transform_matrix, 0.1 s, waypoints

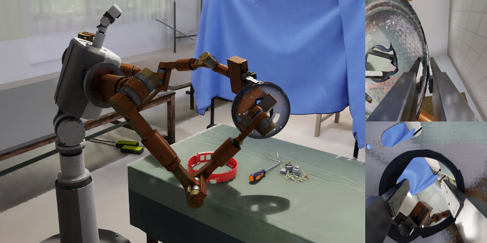R 725 -351 321, 61 72 -32, -65 23 -73, 41. L 710 -316 435, 11 -99 -4, -24 -7 97, 5. Base. Head -17 48. Camera -224 -1735 884, 37 86 -34, 92 -40 0
right matrix: 0.452 -0.647 0.614 0.725 -0.655 0.226 0.721 -0.351 -0.605 -0.728 -0.321 0.321; gripper: 0.041
left matrix: 0.964 -0.241 0.108 0.710 0.094 -0.069 -0.993 -0.316 0.247 0.968 -0.044 0.435; gripper: 0.005
base: 0.000 0.000 0.000
head: -0.289 0.835

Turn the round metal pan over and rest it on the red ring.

right matrix: 0.458 -0.639 0.618 0.725 -0.660 0.221 0.718 -0.351 -0.595 -0.737 -0.320 0.323; gripper: 0.024
left matrix: 0.972 -0.210 0.108 0.711 0.094 -0.076 -0.993 -0.316 0.217 0.975 -0.054 0.427; gripper: 0.000
base: 0.000 0.000 -0.001
head: -0.286 0.834
